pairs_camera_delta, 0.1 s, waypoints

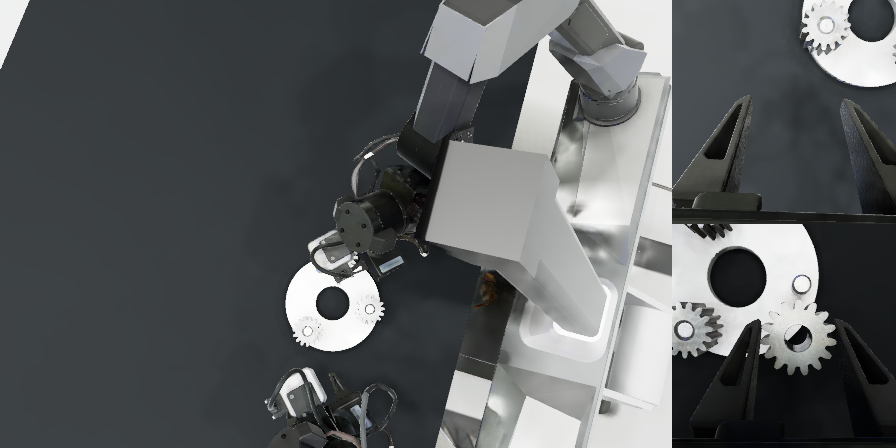R 9 44 843, -49 40 77, -49 -86 14, 42. L -30 216 785, -27 -36 89, 89 -46 8, 53. Camera 905, 0 -17 -99

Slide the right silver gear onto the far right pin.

R: position x=-3 y=+2 z=-6 rotation rx=-0.4 ry=-0.8 rz=+0.3 grip=-10 | L: position x=+0 y=+0 z=+0 rotation rx=+0.3 ry=-0.2 rz=-0.1 grip=+1
